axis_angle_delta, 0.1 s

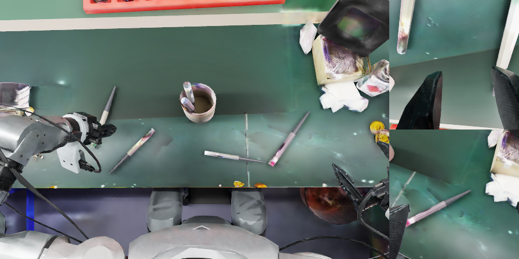R 164 -276 192, 74 32 -59, 40 -92 0, 82. L 240 221 64, 17 -29 -94, 36 91 -21, 36. Camera 156 -9 701, 12 4 -99, -1 -100 -4

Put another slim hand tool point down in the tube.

right position: 0.0 0.0 0.0
left position: -0.9 2.1 -0.5; rotation: 0.86 0.39 0.33 6.0; gripper: 3.6
